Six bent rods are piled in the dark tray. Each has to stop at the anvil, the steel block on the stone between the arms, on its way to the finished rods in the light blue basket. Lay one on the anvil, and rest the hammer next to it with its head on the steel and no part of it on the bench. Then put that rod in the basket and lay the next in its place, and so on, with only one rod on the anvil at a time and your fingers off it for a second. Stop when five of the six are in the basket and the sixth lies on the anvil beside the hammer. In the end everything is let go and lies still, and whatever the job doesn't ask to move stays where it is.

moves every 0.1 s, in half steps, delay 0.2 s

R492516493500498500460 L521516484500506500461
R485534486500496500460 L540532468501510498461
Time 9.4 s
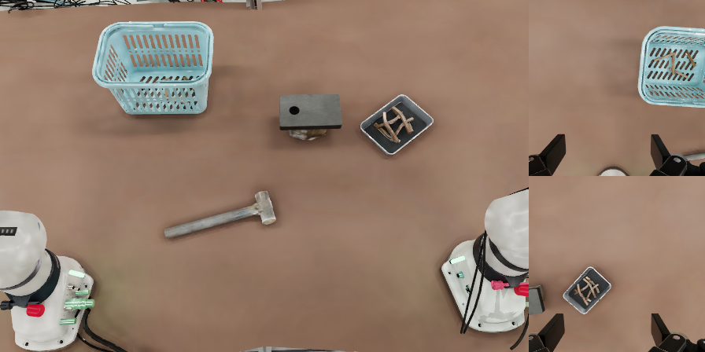C564 R638650456498600495599501488089e636606344 L366653448501600491600500506090e369607338

R479548481500494500460 L558544453501514498463
R483542481503496499460 L550534455503514499473
R482542475504494500461 L552532447504516498483
R483542469504494500471 L553536441504518498493
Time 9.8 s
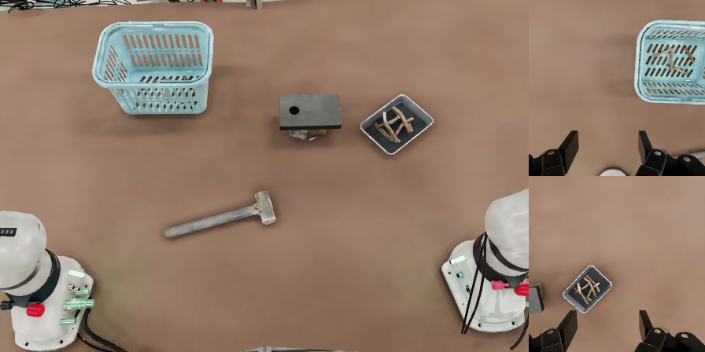C564 R636655456498600494599501489062e636606344 L370657446500600490600500503062e370606336

R479546464504494500480 L561542436504520498500
R484536468505494499490 L549534448504516498500
R484540468505492499500 L550536446505516496500
R484544468505492499500 L554540444505518496500
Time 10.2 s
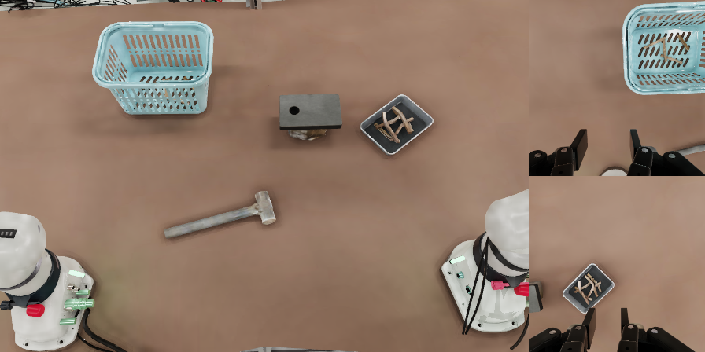C564 R633661454498600493600502491028e636605340 L378663439499600490600500495050e371604328

R484550465505492499500 L562546439505520496500
R488540470505492499500 L548534450505516496500
R488540470505492499500 L549536448505518496500
R488542470505490499500 L553538445505520496500
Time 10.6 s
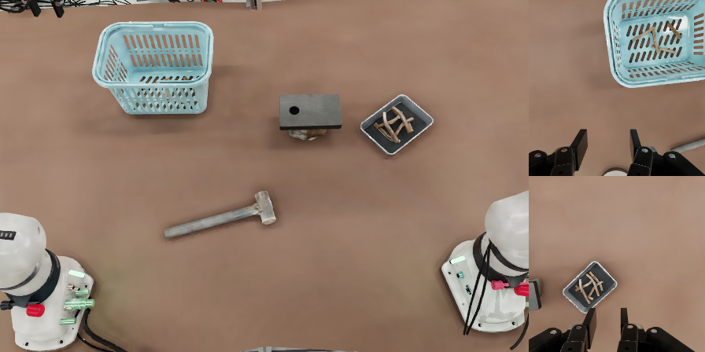C564 R629667451497600494600502494028e635604337 L386669433499600491599500487050e372603321

R484548468505488499500 L561544441505522496500
R490538471505490499500 L549534452503518495500
R488540470506490497500 L550534451503520495500
R488542470506490497500 L551538449505522496500
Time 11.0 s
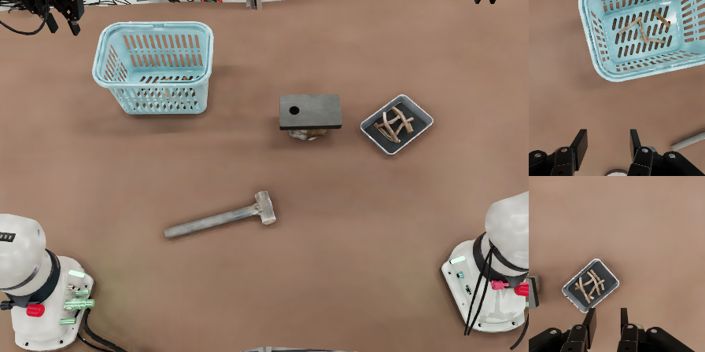C564 R626674449497600494600502497028e635603334 L394675426499600492598499478050e373602314

R484546468506488497500 L560544442505524496500
R490536473505490499500 L549534452505518496500
R490538473505490499500 L550534451505518496500
R488540472507490500500 L551536449505520496500
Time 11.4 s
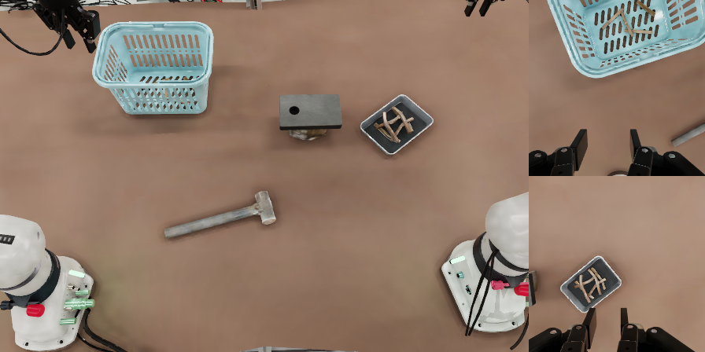C564 R623681445498600494600502501028e635603331 L403682419499600493594499467050e374602309

R485546470507488500500 L559542444503524495500
R488536472507490500500 L546534453503520495500
R487536471505490499500 L548534454505520496500
R487538471505490499500 L552536452505522496500
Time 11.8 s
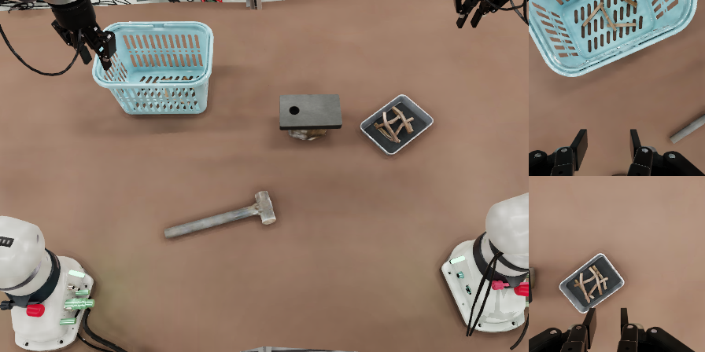C564 R621687443498600494600502504028e635603329 L410687414499600493591498459050e374602305

R483546469507488500500 L560542445505524496500
R489536475507490500500 L547534456503520495500
R488538472507490500500 L548534454502520497500
R487538471507490500500 L551536453503522495500
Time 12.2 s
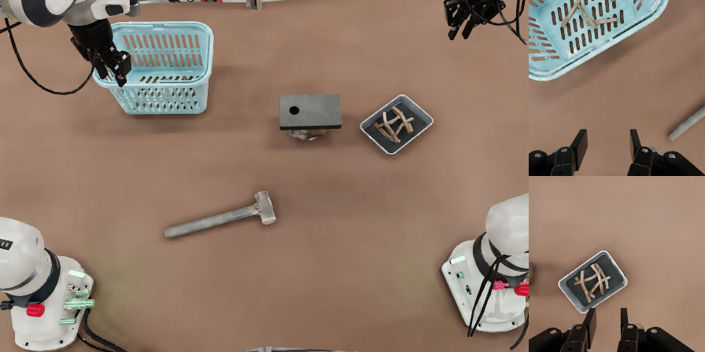C564 R617694440499600494600502509028e635603327 L419694406499600495586498449050e374602302

R483544469507488500500 L559542447503526495500
R487534474505490499500 L547534456503520495500
R487536474505490499500 L547534456504520498500
R486538476507490500500 L551536453504522498500
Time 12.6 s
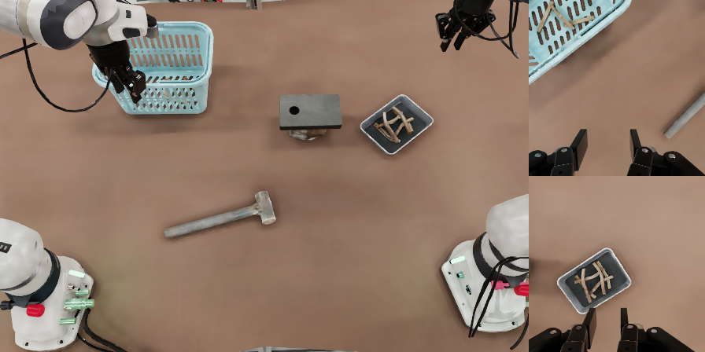C564 R615701437499600495599502512028e635602326 L427700400499600495580498440050e374602300

R485542475507488500500 L559542447505524496500
R488532477507490500500 L546532457502520497500
R487534474505490499500 L547534456502520497500
R487536474507490500500 L550536455502522497500
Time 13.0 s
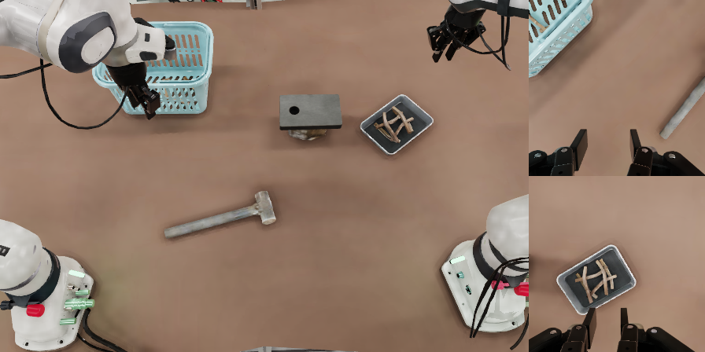C564 R612706435499600495599501516028e634602326 L433705395499600496574498433050e374602299

R484542472507488500500 L560544449503524495500
R490532478506490501500 L548536459500518496500
R488534477504490500500 L550540458500518496500
R486536476506490501500 L555542458500520496500
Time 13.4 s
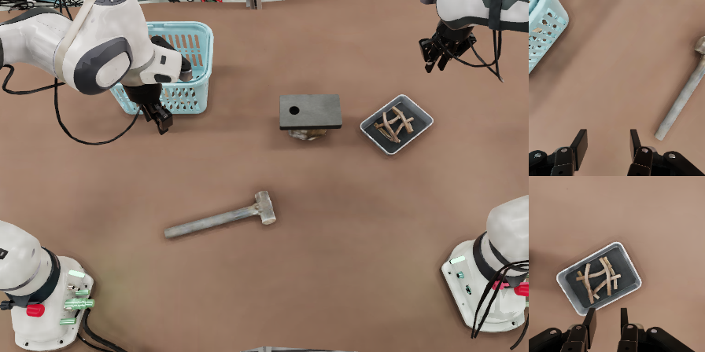C564 R609713433500600496598501519028e634602326 L441710388499600498567499426050e374603298

R482544475506490501500 L565550453499524497500
R484536479504492500500 L551540461499518497500
R484538479504492500500 L554542460499520497500
R483540481504490500500 L557544459499520497500
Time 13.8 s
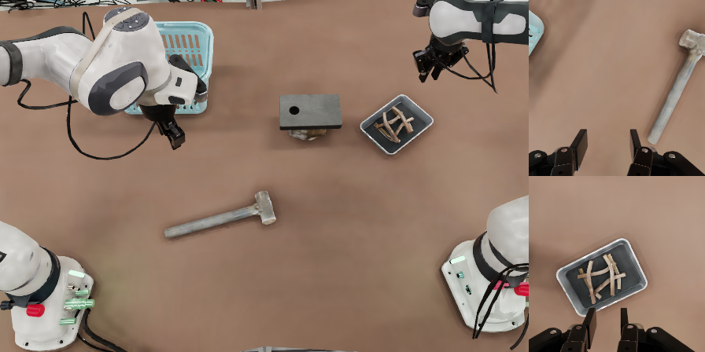C564 R607719429500600497597500523028e634602326 L449717381499600499558500419050e375602300

R480548479504490500500 L565548453499522497500
R484540484504492500500 L551540461499518497500
R484544484503492502500 L553542462499518497500
R483546485503492502500 L556544461499518497500
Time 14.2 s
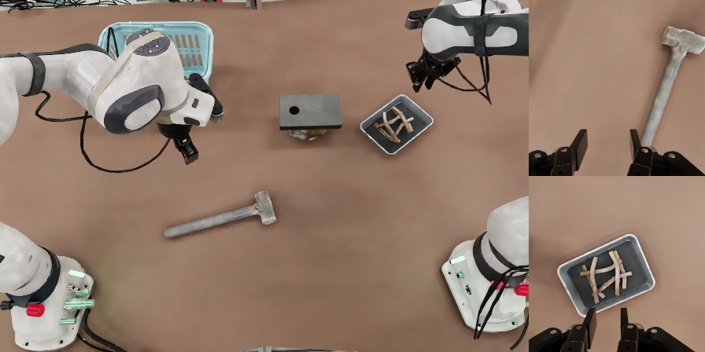C564 R604724426501600497596500526028e633603326 L456722376499600500551500414050e377602302

R480552483503490502500 L562550453500520500500
R483542485503492502500 L549540464500516500500
R481544484503492502500 L552542463502516501500
R480544483503492502500 L556544464502514501500
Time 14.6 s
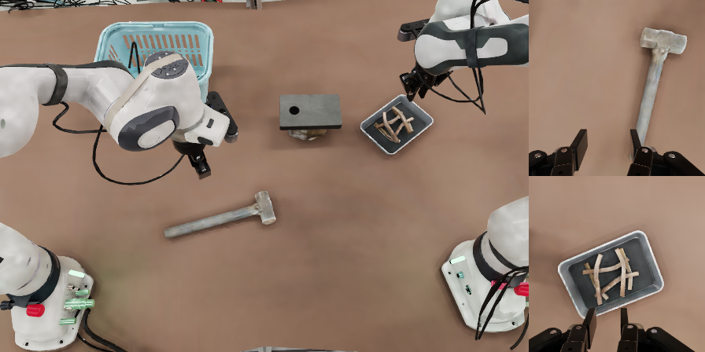C564 R602731424501600498596500529028e632603328 L464728369501600499543499410050e380602306

R478548482503492502500 L563546460502516501500
R481540484503494502500 L555538465500512500500
R483536485503494502500 L552534470500510500500
R486532489 L548530477500508500500
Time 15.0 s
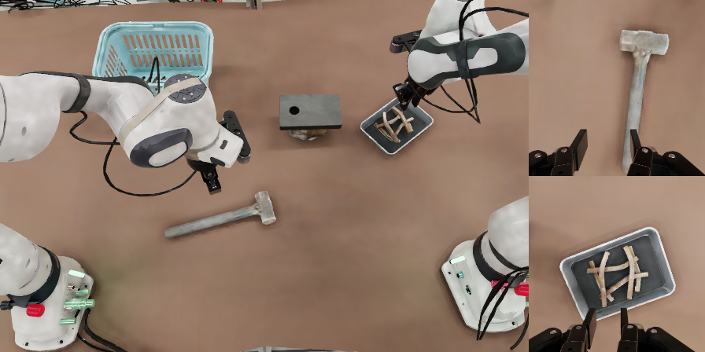C564 R599737421501600498595500533028e631603330 L470734363500600500535500406050e384603311

R487528490 L544526480502506501500
R489524491 L542522480500506500500
R491522492503498502500 L537520485
R491518495 L530516488
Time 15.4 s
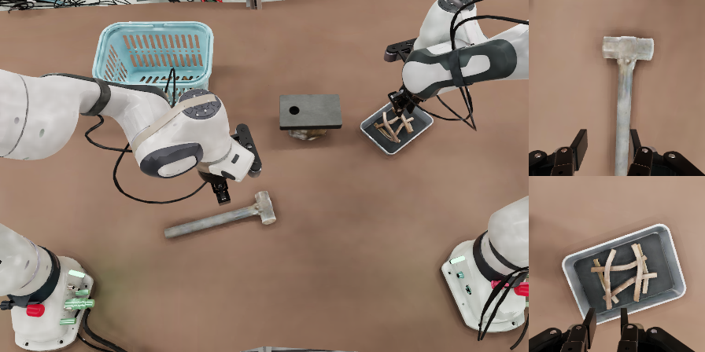C564 R597742419501600498594500535028e630603333 L476739358500600500530500404050e388604317

R491516495 L527514490500502500500
R491514495 L527512490
R491514495502498501500 L527510490502504501500
R492514493 L528510488
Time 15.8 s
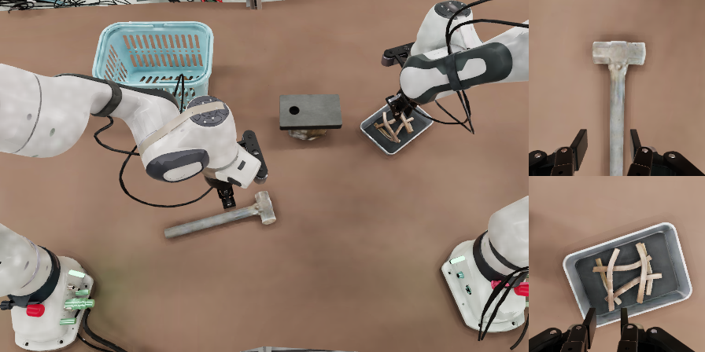C564 R596744419501600498593500536028e629604334 L479741357500600500528500404050e390605319

R493510496 L524508491
R497508498 L519506495
R498504499 L514504499
L512502500
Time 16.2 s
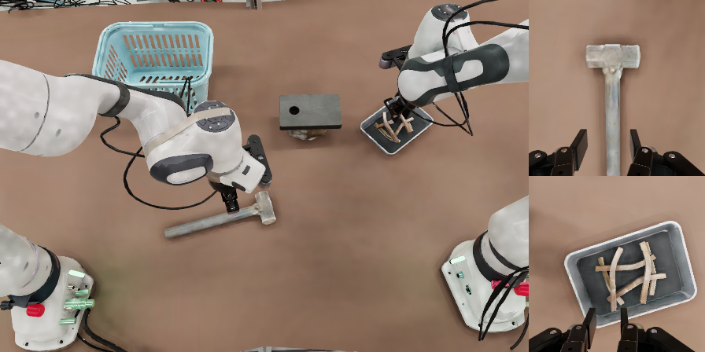C564 R595746418501600498593500537028e629604335 L481742355500600500526500403050e391605321

L511500502
L509500501
L507500500
L504502498
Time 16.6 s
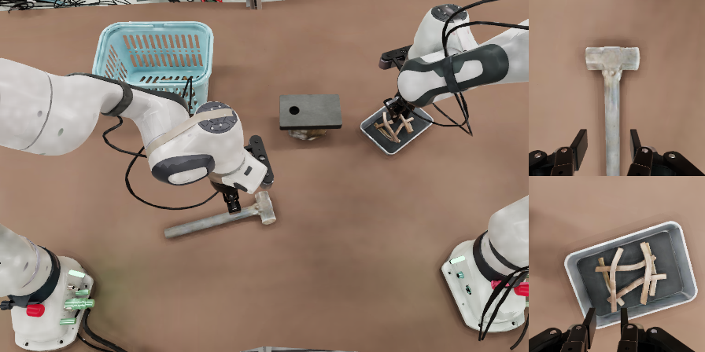C564 R595746418501600498593500537028e629604335 L482743355500600500527500404050e392606322

hold
hold
hold
hold
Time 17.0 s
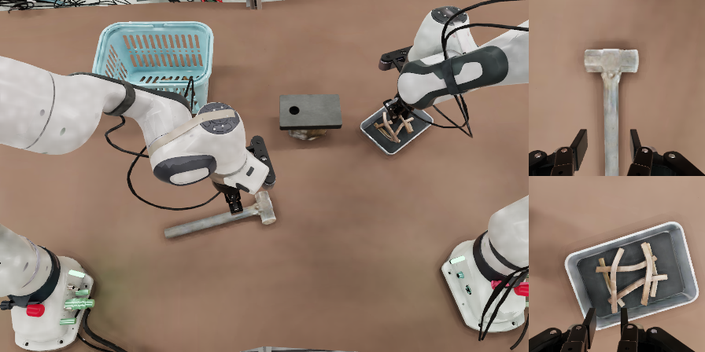C564 R595746418501600499593500537028e629604335 L482743355500600500527500404050e392606323

hold
R495522516 L504528505501500498500
R492544530503502502500 L512558507
R488568544 L517584507500502496500
R492564537 L511576504
R493566531 L506580501
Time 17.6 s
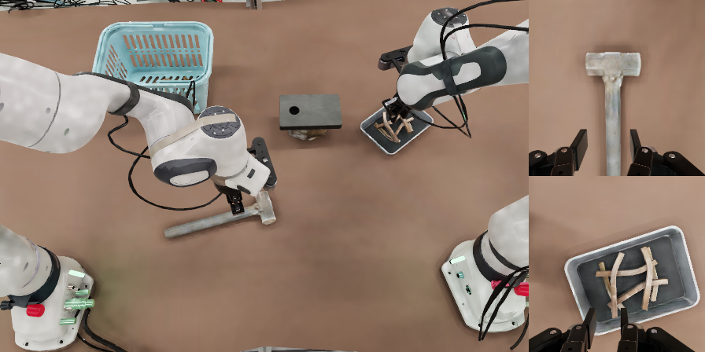C564 R594748420500600501593500537028e628604337 L484746356501600503526502403050e394607326

R494558529 L505574503
R494552529 L506568506
R496546526 L507560504
R499540525 L507550504
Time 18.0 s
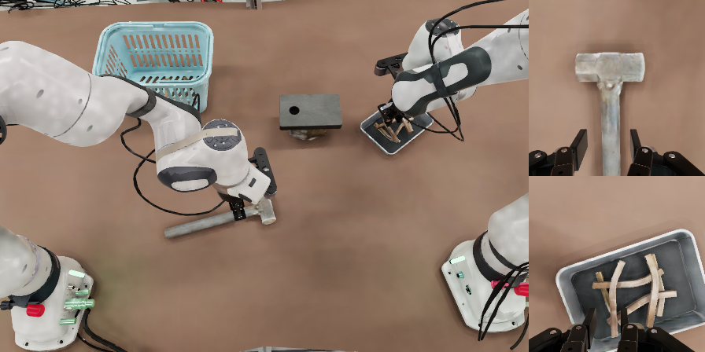C564 R593756422499600501593501536028e626607345 L484757356502600501525501403050e399611335

R500530523 L506534506
R501528522 L503526506
R502528520 L503522506
R503528518 L500520507
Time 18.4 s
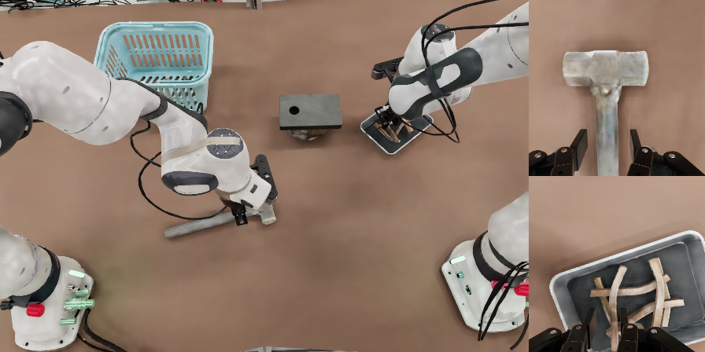C564 R592761423498600501593501536028e624609350 L485765355502600500525500403050e403615340

R504528516 L500520507
R506528513 L497518505501500503500
R508526510498498496500 L494518503
R509524508496498495500 L492514502500500504500
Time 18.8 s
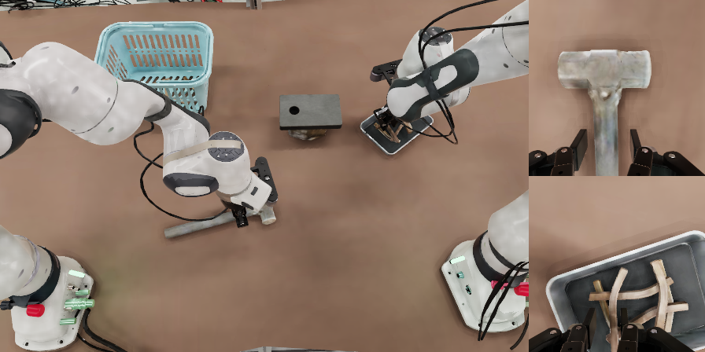C564 R592764423498600501593501536028e624610353 L485768356502600501526500403050e405617341

R508520510 L492510505
R506516513 L496506507
R505512515 L497502510
R505510515 L496500507
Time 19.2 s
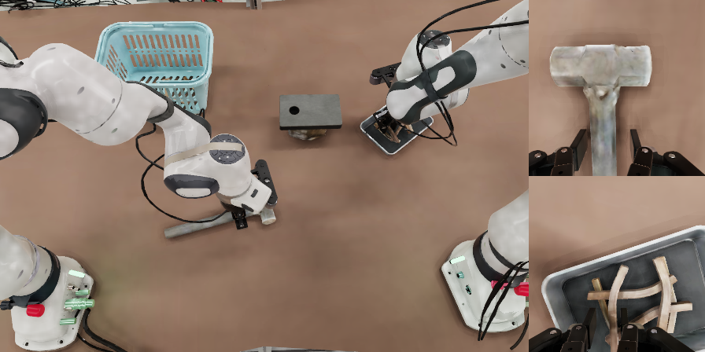C564 R593766422499600500593501536028e623611354 L484770355501600500525500403050e406618342

R505510515 L496500507
R505510515 L496500507
R506508513 L496500507
R507508509 L495500504
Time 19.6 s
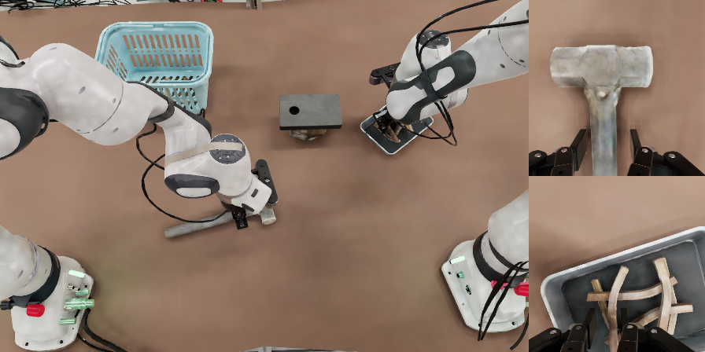C564 R593766423499600500593501536028e623611355 L485770355501600500526500403050e406618342

R505504503 L496498502
L496498502
R499498497
R500496496
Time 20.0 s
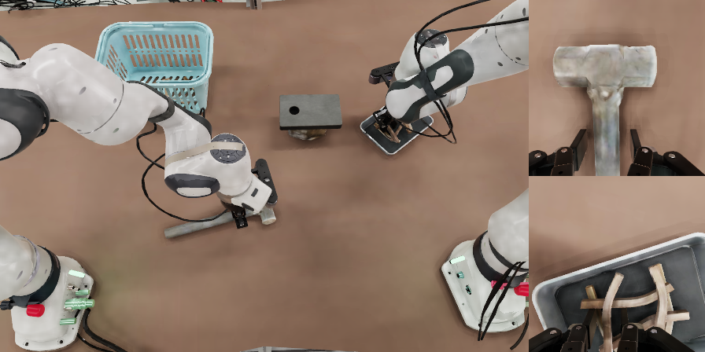C564 R593768424500600500593500537028e623612357 L484770356500600500526500403050e407618342

R500496496
R500496496
R499496497
R499496497
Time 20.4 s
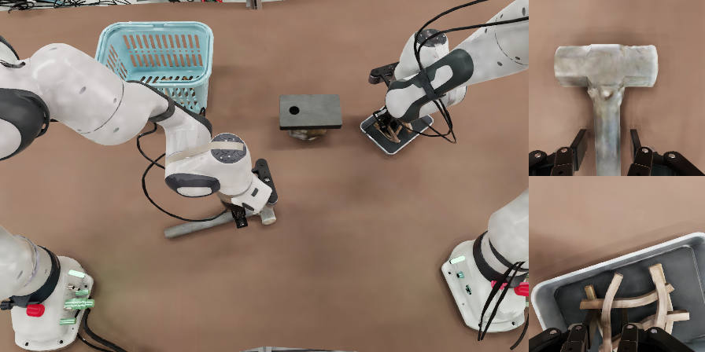C564 R593768424500600499593500537028e623612357 L484770356500600500526500403050e407618342

R499496497
R499496497
R499496497
R499496497
R499496497
R499496497
R499496497
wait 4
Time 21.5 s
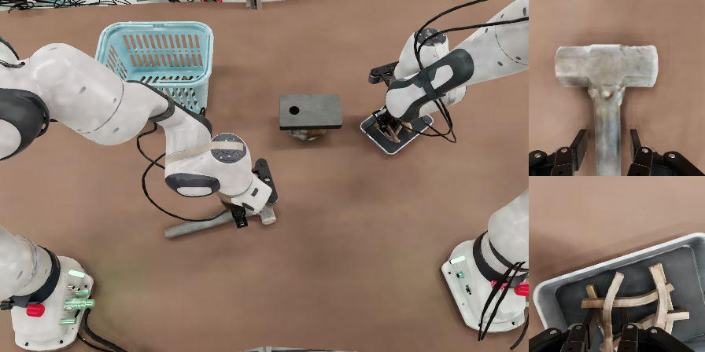C564 R593767424500600499593500537028e623612356 L484770356500600500526500403050e406618342

hold
R501502498500500500472 L498500499500500500460
R501500498502500501472 L498500499500500500460
R501500498502500501475 L498500499500500500460
R500500500502500501485 L498500499500500500462
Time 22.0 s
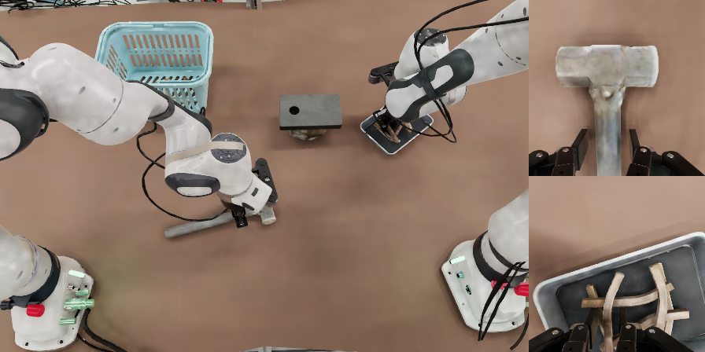C564 R593767424501600499593500537020e623612356 L484770356500600500526501403043e406618342

R499500502502500501491 L498500499500500500472
R499500502502500501491 L498500499500500500474
R498500503502500501491 L498500499500500500474
L498500499500500500474
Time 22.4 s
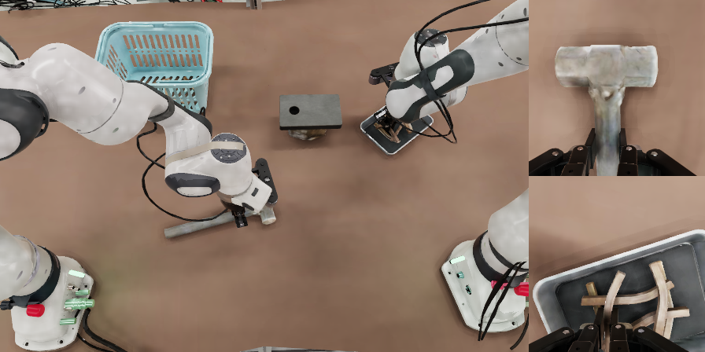C564 R593767424501600499593500537009e623612356 L484770356500600500526501403026e406618342

hold
hold
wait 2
R500482500 L498482499
R500464500 L498464499
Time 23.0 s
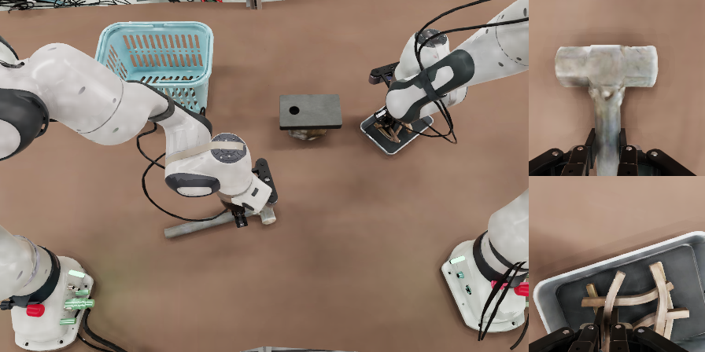C564 R593767424500600499593500537009e623612356 L484770356500600500526501403026e406618342

R501424498 L498424499
R501390494 L503382499
R502406489 L509386505
R500434488 L508408510506498494490
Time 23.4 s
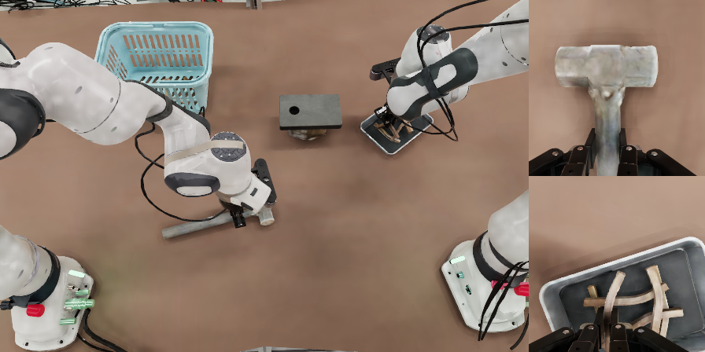C564 R593762425500600501593500536009e624610353 L483768355498600498525499403026e405616341

R500468484 L507438509505498496490
R500494484494496499491 L506462506
R499504486494496499491 L510474503
R498504487494496499491 L516476505
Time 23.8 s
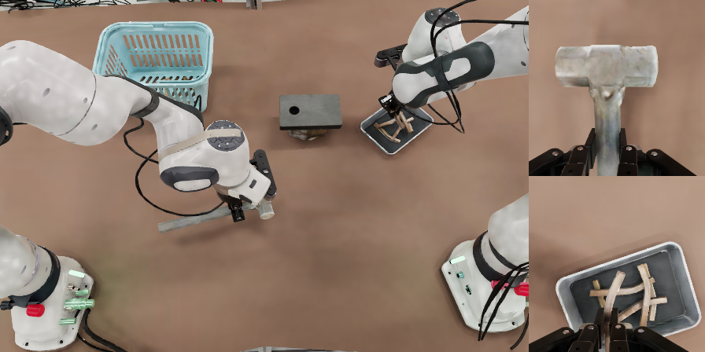C564 R593752426500600502594499535009e626606344 L482758355499600500525500403026e400612335

R497502494 L516476505
L515478506
L511484504
R501498505 L507492504
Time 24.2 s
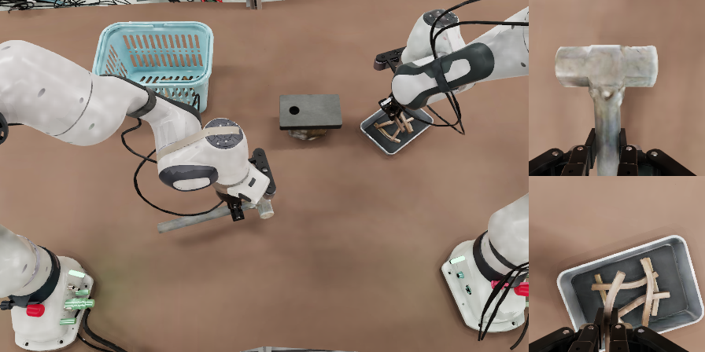C564 R593752423501600500593499536009e626606344 L483757355499600499526500403026e399611334

R500498507 L503498502
R500498507
R500498507 L502504501
R500500504 L502504501
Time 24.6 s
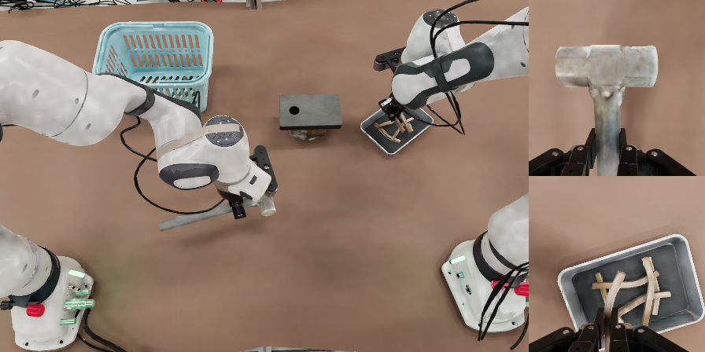C564 R593752423501600500593499537009e626606344 L484754356500600500526500403026e398610333

L503504499
L503504499
L503504499
R472480504500512500491 L503504499
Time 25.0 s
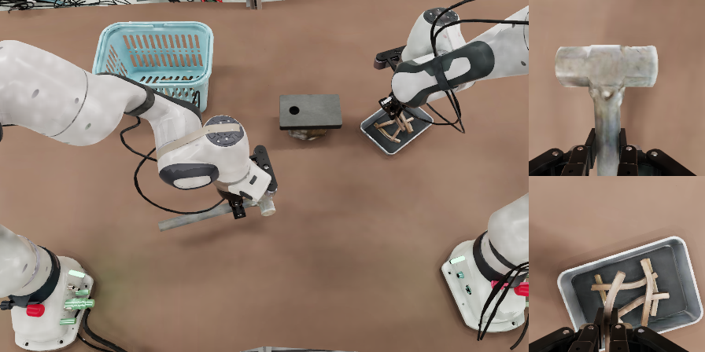C564 R593752424501600500593499537009e626606343 L484755356500600500526500403026e398610333

R444458509500524500491 L503504499
R423444513500538500491 L503504499
R412438511500546500491
R414442507500550500491
R421448504500554500491
